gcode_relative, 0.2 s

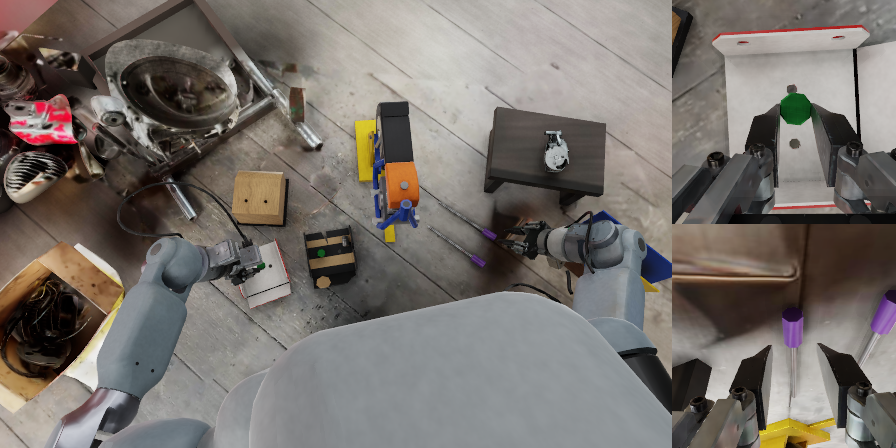R 258 -436 57, 36 33 -87, -67 74 0, 30. L 318 179 61, 5 -40 -91, -100 -10 -1, 20. Camera 102 32 1203, 24 -5 -97, -22 -98 0

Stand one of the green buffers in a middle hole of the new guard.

T1 G91 G1 X0.0 Y0.0 Z0.0 A0.0 B0.0 C0.0 S30.8
T2 G91 G1 X1.1 Y-7.5 Z-10.2 A0.0 B0.0 C0.0 S0.0
